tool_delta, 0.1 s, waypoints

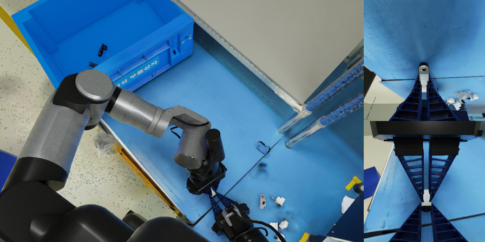R 100 1000 24, -52 42 74, 82 2 57, 18. L 94 980 36, 21 91 -36, 82 4 57, 10. Camera 1012, 0 97 26, 100 0 0

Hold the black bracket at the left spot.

R500500500500500499518 L500500500500499501518
